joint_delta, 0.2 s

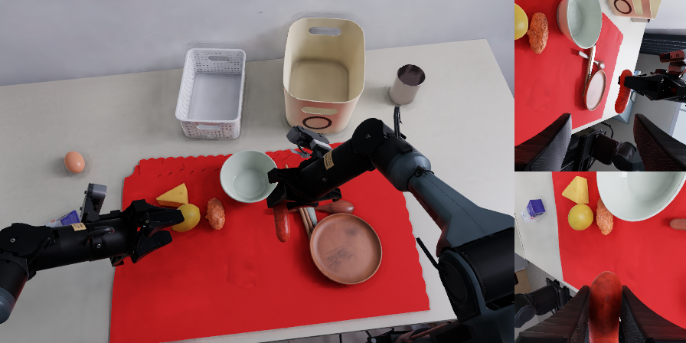R joints 18 96 -60 49 63 -12, 270 -82 167, -7 66 -75, 1 -75 -66, 25. L joints -4 64 -34 -70 61 12, 218 111 217, 29 -81 -52, 23 -46 86, 59. Camera -34 -30 898, 45 -2 -89, -8 -100 -2

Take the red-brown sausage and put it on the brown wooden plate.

R491465514395496558475 L516492509499504503501
